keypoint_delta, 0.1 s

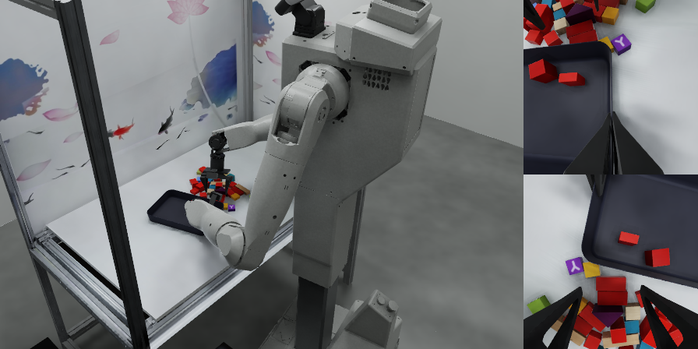R -190 1243 1697, -5 94 -34, -99 0 15, 82. L -196 1280 1536, 17 78 61, 91 12 -41, 3. Base. Camera 1311, 0 56 83, 100 0 0

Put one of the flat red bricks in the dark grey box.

R501506503504500500495500502 L500500500496499502504500498 B500500500
